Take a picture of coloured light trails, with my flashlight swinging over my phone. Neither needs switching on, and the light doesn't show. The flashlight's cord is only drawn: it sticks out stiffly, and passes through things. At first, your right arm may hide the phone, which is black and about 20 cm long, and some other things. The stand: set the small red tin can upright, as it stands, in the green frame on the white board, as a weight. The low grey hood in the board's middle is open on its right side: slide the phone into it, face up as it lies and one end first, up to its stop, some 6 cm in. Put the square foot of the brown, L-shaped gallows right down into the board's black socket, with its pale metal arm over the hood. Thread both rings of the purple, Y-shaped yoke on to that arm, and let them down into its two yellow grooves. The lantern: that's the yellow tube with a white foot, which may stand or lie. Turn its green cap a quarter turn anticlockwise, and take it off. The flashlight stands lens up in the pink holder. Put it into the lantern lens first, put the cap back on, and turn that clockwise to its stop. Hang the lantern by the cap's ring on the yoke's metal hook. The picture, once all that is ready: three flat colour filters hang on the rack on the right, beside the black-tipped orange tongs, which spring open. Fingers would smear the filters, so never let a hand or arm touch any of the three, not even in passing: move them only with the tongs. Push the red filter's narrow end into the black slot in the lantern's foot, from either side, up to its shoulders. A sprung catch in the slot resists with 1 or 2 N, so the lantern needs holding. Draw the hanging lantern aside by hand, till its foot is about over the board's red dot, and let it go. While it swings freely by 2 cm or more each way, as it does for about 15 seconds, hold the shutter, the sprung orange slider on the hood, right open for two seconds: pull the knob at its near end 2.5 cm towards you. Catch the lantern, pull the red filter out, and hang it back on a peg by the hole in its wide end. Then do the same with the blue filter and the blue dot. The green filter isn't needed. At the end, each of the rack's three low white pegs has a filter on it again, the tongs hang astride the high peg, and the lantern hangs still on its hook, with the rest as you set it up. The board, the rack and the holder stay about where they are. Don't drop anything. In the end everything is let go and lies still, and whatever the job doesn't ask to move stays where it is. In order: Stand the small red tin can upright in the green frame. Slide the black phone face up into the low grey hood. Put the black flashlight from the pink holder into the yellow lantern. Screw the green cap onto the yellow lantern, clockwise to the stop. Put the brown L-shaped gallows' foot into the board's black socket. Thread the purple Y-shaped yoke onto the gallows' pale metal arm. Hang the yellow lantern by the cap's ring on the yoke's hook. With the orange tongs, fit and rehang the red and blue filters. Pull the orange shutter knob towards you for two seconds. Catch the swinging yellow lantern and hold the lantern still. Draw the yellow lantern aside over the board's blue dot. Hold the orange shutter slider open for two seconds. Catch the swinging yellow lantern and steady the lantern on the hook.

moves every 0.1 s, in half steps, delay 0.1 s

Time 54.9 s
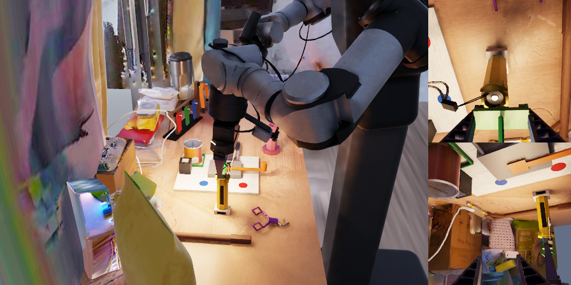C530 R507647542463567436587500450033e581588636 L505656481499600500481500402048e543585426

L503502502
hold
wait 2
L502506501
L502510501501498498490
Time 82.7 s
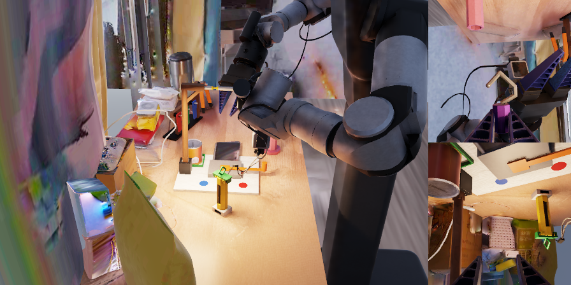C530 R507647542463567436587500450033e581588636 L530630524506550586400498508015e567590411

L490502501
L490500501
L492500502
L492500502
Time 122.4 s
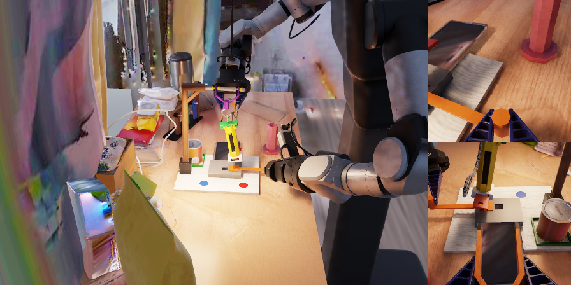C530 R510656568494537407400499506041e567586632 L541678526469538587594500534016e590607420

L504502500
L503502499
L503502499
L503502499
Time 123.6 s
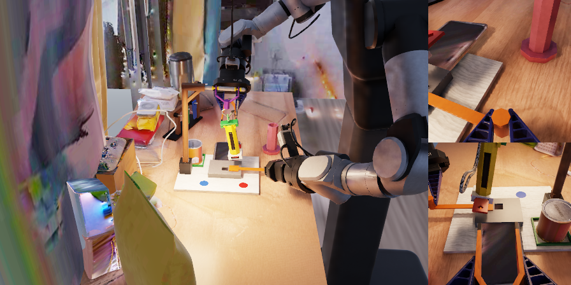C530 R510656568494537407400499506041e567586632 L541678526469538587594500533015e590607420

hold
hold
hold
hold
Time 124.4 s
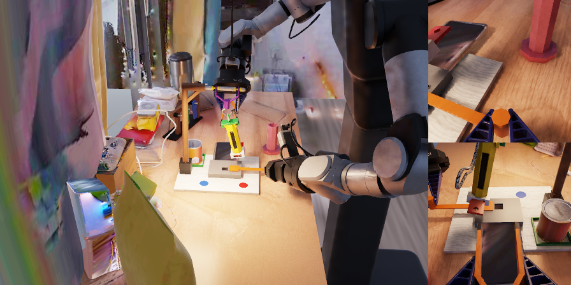C530 R510656568494537407400499506041e567586632 L541678526469538587594500533015e590607420

hold
hold
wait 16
L496502500
L488502500
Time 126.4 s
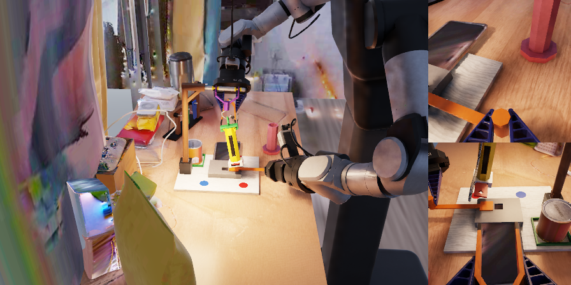C530 R510656568494537407400499506041e567586632 L541678526469538587594500533015e590607420

L476502501
L468502502
L473502502
L480502502
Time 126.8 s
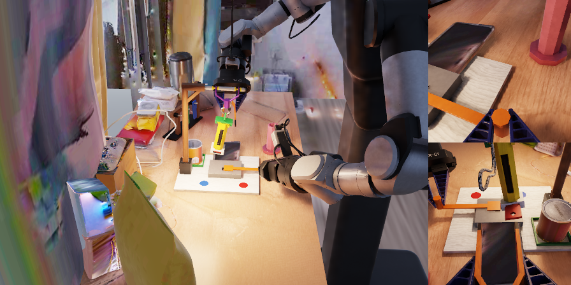C530 R510656568494537407400499506041e567586632 L537678526469537588594500533016e586608421

L490502501500500500521
L497502501500500500521
L498500499500500500516
L496496500
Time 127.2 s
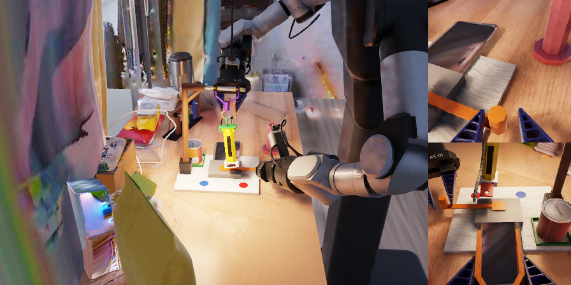C530 R510656568494537407400499506041e567586632 L536679526470538588595500533034e584608421

L496498500
L494498501
L494498501
L503486473502498501507
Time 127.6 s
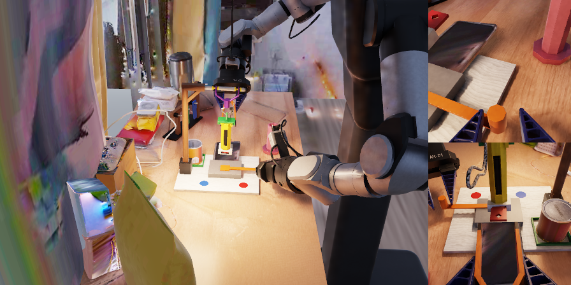C530 R510656568494537407400499506041e567586632 L536679526470538588595500532035e584607420

L511474448502498501507
L492462434502504501516
L470448439508510503512
L440442441510516506520
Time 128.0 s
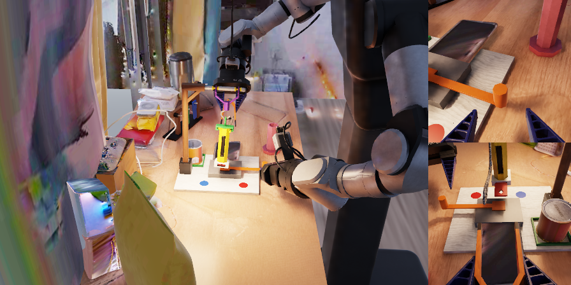C530 R510656568494537407400499506041e567586632 L538675517472537588595498531047e587602415

L431446445511518505514
L418452461510522506518
L419460478511524505511
L415470504514526504512
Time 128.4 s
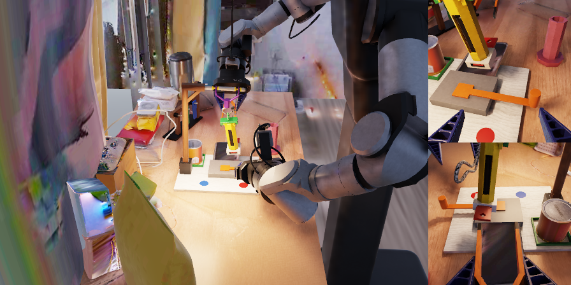C530 R510656568494537407400499506041e567586632 L525663507486527595599498515074e573595414

L415480523514528504507
L425486538512524503507
L435488544511518502500
L464494562504510500500
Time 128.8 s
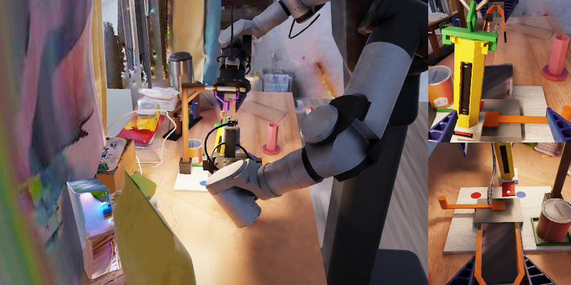C530 R510656568494537407400499506041e567586632 L511659512505517598600499495085e555600427

L481498575
L502496584502502501494
L506492589503502502494
L501494555502500501476
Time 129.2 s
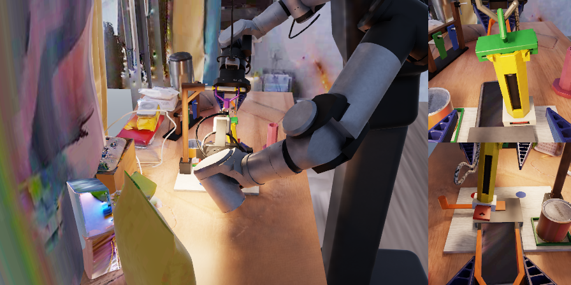C530 R510656568494537407400499506041e567586632 L508659527508516598600499492082e549603437

L501494522502500501479
L497496505500498500469
L497494508502500501479
L497496505502500501469
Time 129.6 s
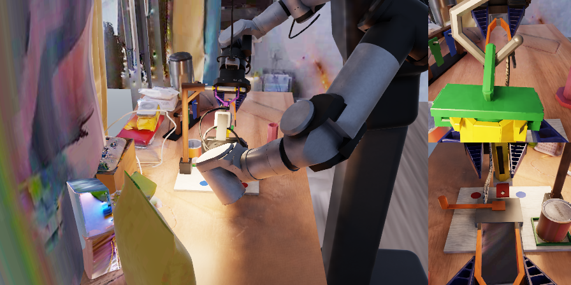C530 R510656568494537407400499506040e567586632 L509658532508516598600499492047e548604439

L496496507500500500478
L494496506500498500468
L496496507501498503473
L498494503502500501473
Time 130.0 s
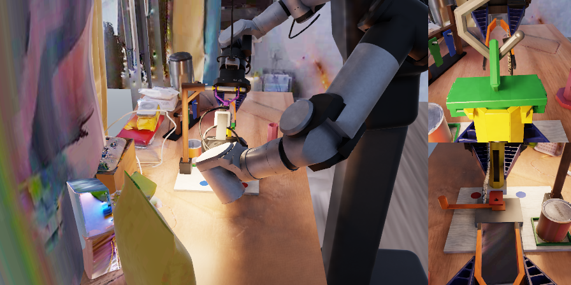C530 R510656568494537407400499506040e567586632 L509659533508516598600499492028e548604439

L496492502502500501473
L494492501
L495494504
L496494502
L495494504
L495494504
L496494502
L496494502
L496494502
L494494501
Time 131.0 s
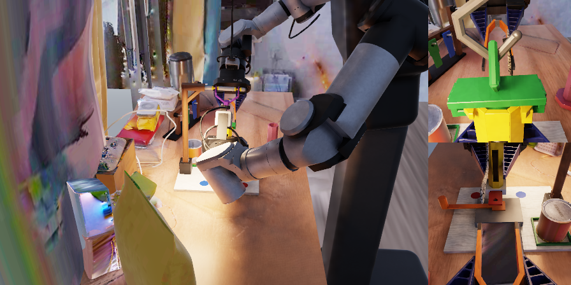C530 R510656568494537407400499506040e567586632 L509658533508516598600500491028e548604439

L494494501
L496496502
L496496502
L496496502
L496496502
L496496502
L496496502
L497496501
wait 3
R499502490 L500498507507498500490
R500506481 L500496514513496499490
R502514463500502500500 L503502514511496497490
R503520450 L500502507507496500490
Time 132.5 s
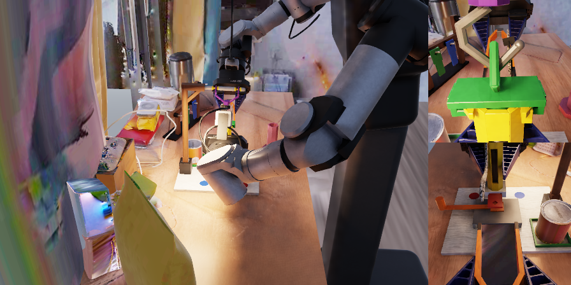C530 R510657566493538408400499508040e567586632 L508657535507510599600500493028e549606441

R504520448
R502518452501500498500
R501512465
R501504475
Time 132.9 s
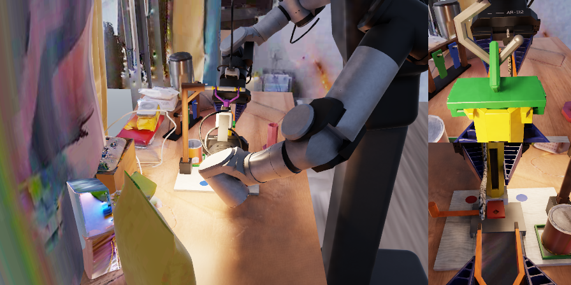C530 R510661557492538408400500509040e567588630 L508657536505508600600501495028e550607443

R500502488
R503502492
R500500496
R502500497
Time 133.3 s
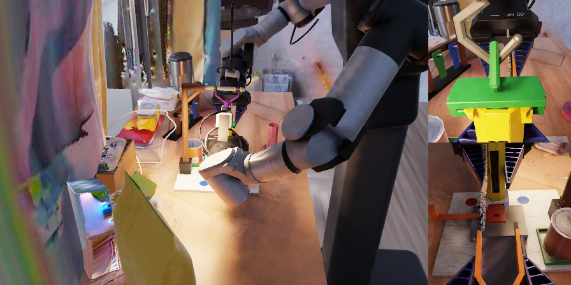C530 R510661555492538408400500509040e566589629 L509657536505508600600500495028e550607443

R502500497
R502500497
R502500497
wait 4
R497508482
R494516464502498501500
R495516459
R494514464
R498510473
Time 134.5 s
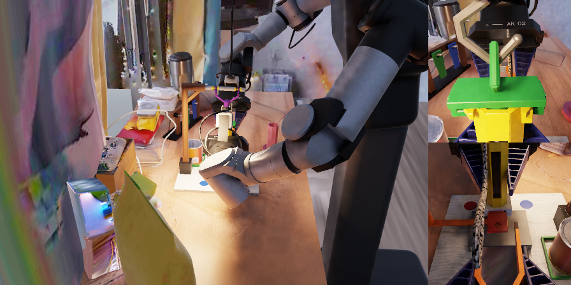C530 R509664549493539408400499507040e565591627 L509657536505508600600500495028e550607443

R497506482
R498504492500500500460
R498502496500500500460
R497502501502500501467
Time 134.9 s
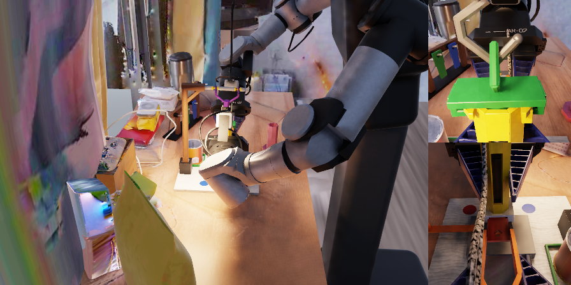C530 R509665545493539408400499507034e564593625 L509657536505508600600500495028e550607443

R497500501502500501467
R499500502500500500467
hold
hold
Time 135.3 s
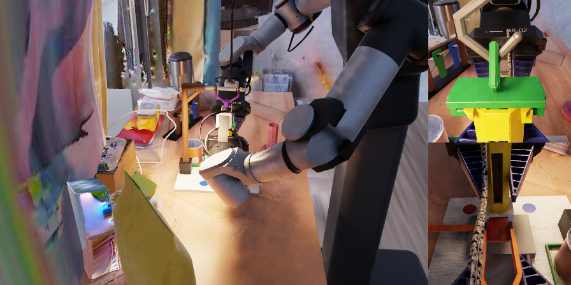C530 R509666545493539408400499507034e564593625 L509657536505508600600500495028e550607443

hold
hold
R499500506
R498500511
R500500523
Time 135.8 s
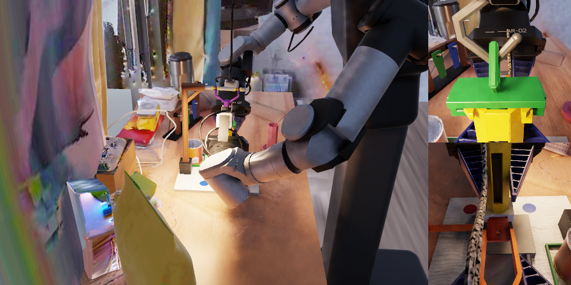C530 R509666545494539408400499507034e564593625 L509657536505507600600500495028e550607443

R500500533499502502490
R501500540
R501500540
R500498545
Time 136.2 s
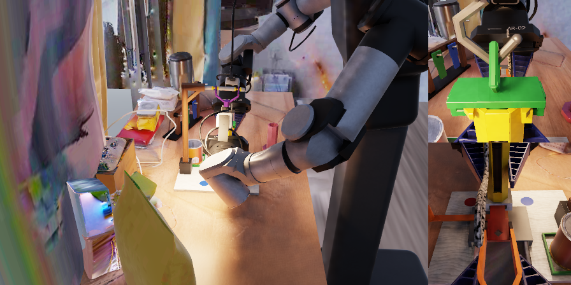C530 R510666551493538408400499507034e565592626 L509657536505507600600500495028e550607443

R501498548502500501490
R489494536519488512490
R480488521535478519490
R472476506539474524490 L499500502501502498490
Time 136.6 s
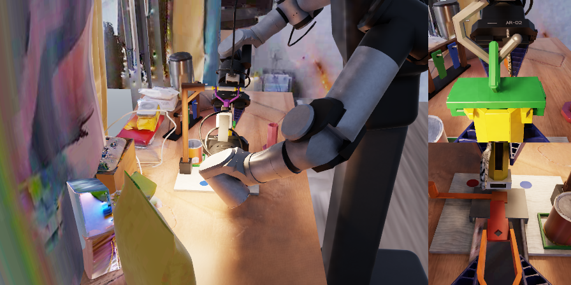C530 R509666559496547412400493501034e564588628 L509657536505507600600500495028e550607443

R478480505539472524490
R479480503539470524490 L501502503500502500514
R478478505540472523490 L503502499498502499513
R477478507540472523490 L502502489496502500511
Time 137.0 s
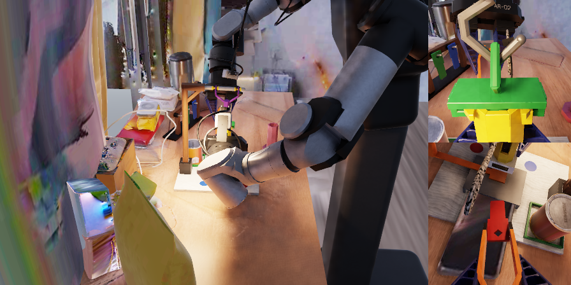C530 R504663561501568427404481481034e558577630 L508657536506507600600500494029e549607444

R477480507539472524490 L502502478493502500500
R477482507539472524490 L501504465490502501500
R480482506540472523490 L500504458487502501500
R480480506540470523490 L500502469490502501500
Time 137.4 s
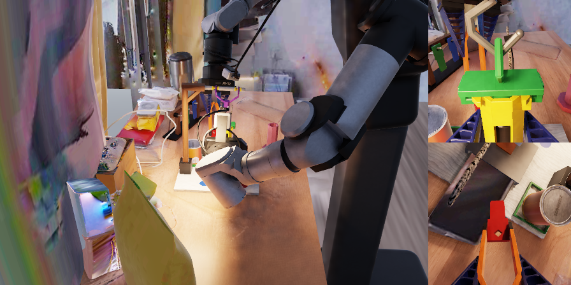C530 R498659564499589454415475453034e550564627 L508657530507513599600500493040e549605440

R481482504538470522490 L502500489
R478482505540472523490 L504500500500500500480
R478482505541472521490 L504502500500500500480
R481482504541470521490 L503502499500500500469
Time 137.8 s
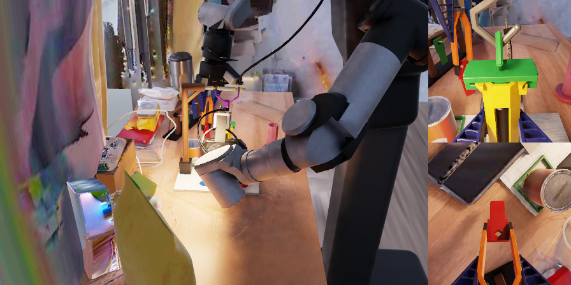C530 R493656566490598481431479431034e544556621 L508657528508516598600500492029e549603437

R479484508540472523490 L501502498500500500473
R480484506538472522490 L503500499500500500473
R479484508538474522490 L503500499500500500473
R471492513527482514490
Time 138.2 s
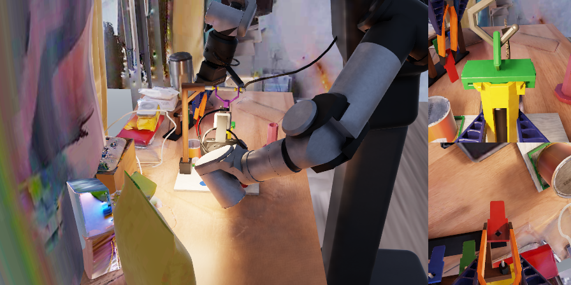C530 R487652568475597507449492414034e538553612 L508657528508516598600500492028e549603436

R464502515515488507490
R464504520507496504490
R475504513
R489504507
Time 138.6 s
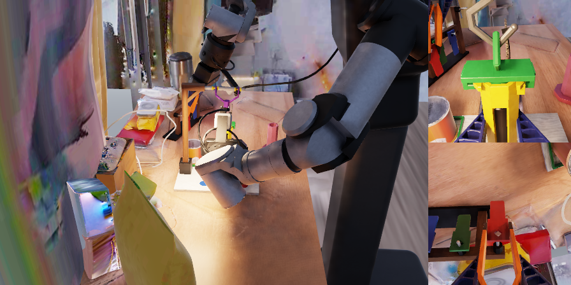C530 R481652571469594514456499410034e536553608 L508657528508516598600500492028e549603436

R498504503
hold
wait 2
R495506504502500501490
R489508507504502505490
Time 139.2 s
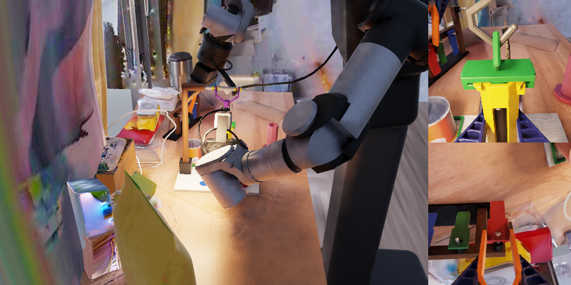C530 R480652571469594514456499410034e536553608 L508657528508516598600500492028e549603436

R485508509
R485506509
R482504510
R483504508e501514506
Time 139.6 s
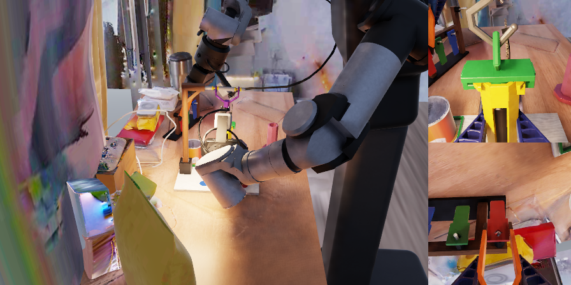C530 R477653573467593516455499411034e535554607 L508657528508516598600500492028e549603436

R490504505e503514507
R494502501
hold
hold
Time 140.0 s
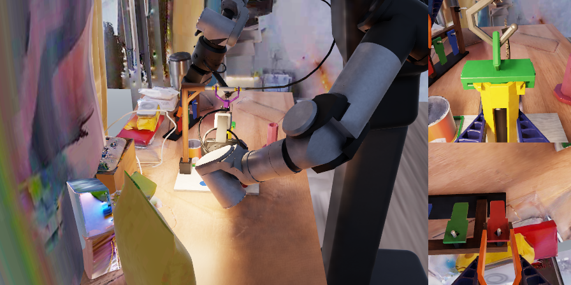C530 R475654574467593516455499411034e535556608 L508657528508516598600500492028e549603436

hold
hold
R500500500500498500514
R500500500500500500505
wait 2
